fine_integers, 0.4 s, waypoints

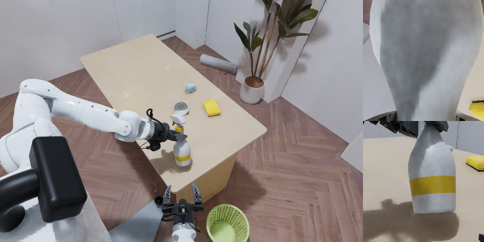R 341 62 89, 47 87 -17, 88 -47 0, 85. L 454 246 146, 81 -19 -56, -10 88 -45, 34. Camera 143 -251 922, 34 55 -76, 85 -53 0
34094,6182,8909,-17155,-10218,-14471,8480,45403,24554,14603,-3766,21704,-4656,3358

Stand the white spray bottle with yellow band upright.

33596,7175,8926,-16870,-10575,-14142,8480,42909,22488,15280,1278,20668,-3153,0
